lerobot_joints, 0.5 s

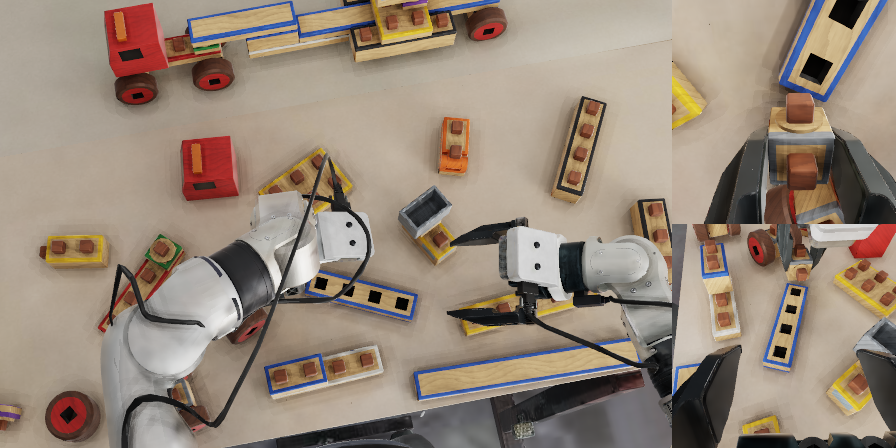R joints -28 -72 24 4 48 -2 66, 270 -133 107, 13 85 -50, 99 -12 6, 69. L joints -104 25 -103 21 -51 54 -51, 310 44 38, -2 -2 -100, -100 -5 2, 31. Camera 70 17 929, 31 -3 -95, -10 -100 0
{"right_j1.pos": -28.1, "right_j2.pos": -72.2, "right_j3.pos": 24.3, "right_j4.pos": 4.0, "right_j5.pos": 47.9, "right_j6.pos": -1.9, "right_j7.pos": 66.1, "right_grip.pos": 86, "left_j1.pos": -104.4, "left_j2.pos": 24.8, "left_j3.pos": -102.7, "left_j4.pos": 21.4, "left_j5.pos": -50.9, "left_j6.pos": 53.6, "left_j7.pos": -51.3, "left_grip.pos": 38}

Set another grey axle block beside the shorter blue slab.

{"right_j1.pos": -28.1, "right_j2.pos": -72.2, "right_j3.pos": 24.3, "right_j4.pos": 4.0, "right_j5.pos": 47.9, "right_j6.pos": -1.9, "right_j7.pos": 66.1, "right_grip.pos": 87, "left_j1.pos": -101.9, "left_j2.pos": 22.5, "left_j3.pos": -103.5, "left_j4.pos": 26.0, "left_j5.pos": -50.0, "left_j6.pos": 52.5, "left_j7.pos": -50.2, "left_grip.pos": 0}
